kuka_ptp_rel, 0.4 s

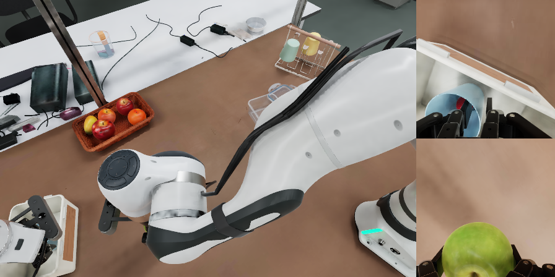R joints 54 35 2 -97 -3 132 3, 383 23 105, 2 0 -100, 81 -58 2, 80. L joints 20 27 -43 -129 42 151 30, 520 315 70, 12 -1 -99, -99 -10 -12, 24. Camera 168 -5 773, 46 -31 -83, -57 -82 -1

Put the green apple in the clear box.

R: PTP_REL {A1 -8.23, A2 -11.76, A3 -0.49, A4 -14.89, A5 0.94, A6 3.17, A7 -11.23}
R: GRIP(39.6)
L: PTP_REL {A1 9.16, A2 -11.28, A3 -11.04, A4 -0.14, A5 -16.87, A6 -6.07, A7 12.15}
L: GRIP(24.4)
